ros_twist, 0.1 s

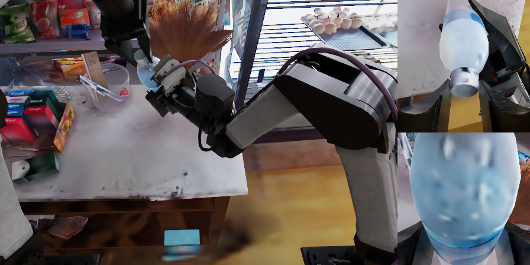R 405 97 127, 70 70 9, 63 -68 38, 61. L 360 117 238, 32 -25 -91, -3 -97 25, 31. Camera -87 18 546, 62 -3 -78, -3 -100 2

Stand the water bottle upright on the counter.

right_twist: {linear: {x: 0.000, y: 0.000, z: 0.000}, angular: {x: 0.00, y: 0.00, z: 0.00}}
right_gripper: {position: 0.020}
left_twist: {linear: {x: 0.001, y: 0.002, z: 0.004}, angular: {x: 0.59, y: -0.45, z: -1.65}}
left_gripper: {position: 0.000}
